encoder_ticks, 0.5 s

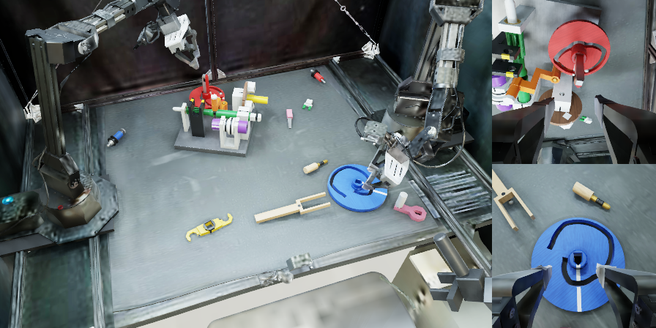R joints 61 -6 47 -36 60 125, -156 -265 65, 33 40 -86, 76 -65 -1, 53. L joints 45 17 -15 -18 79 -117, 285 79 199, -13 -32 -94, 95 -30 -3, 39. Camera -712 228 864, 64 -19 -74, -29 -96 0
2745,1978,2585,1643,2736,3465,53,2563,2245,1881,1839,2946,720,39

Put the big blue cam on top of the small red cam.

2746,1977,2595,1634,2735,3469,53,2544,2164,1873,1852,3008,886,39
